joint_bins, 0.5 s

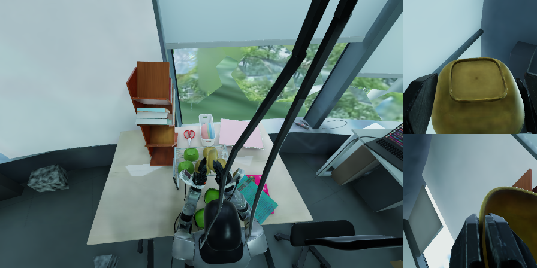R joints -53 -10 14 -43 71 9 -34, 259 -3 432, 58 40 70, 81 -34 -48, 6. L joints -36 7 -10 -36 -85 2 6, 282 40 394, 50 -33 80, -84 3 54, 69. Camera -115 66 1021, 67 -3 -74, -6 -100 -1

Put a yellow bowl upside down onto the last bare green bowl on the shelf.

128 128 128 128 128 128 129 0 100 132 135 139 109 134 151 87
